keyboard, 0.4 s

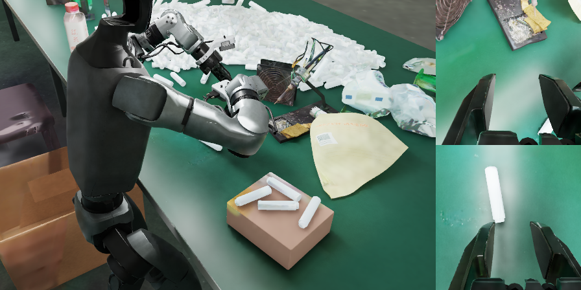R 25 625 871, -31 87 39, 80 1 60, 35. L 35 575 1014, 69 70 -20, 1 -29 -96, 42. Camera 693, 0 61 79, 100 0 0

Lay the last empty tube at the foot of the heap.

R> d47 r2 s27 k3 e8 l2 L> a14 f15 s27 i4 e10 j2 x1
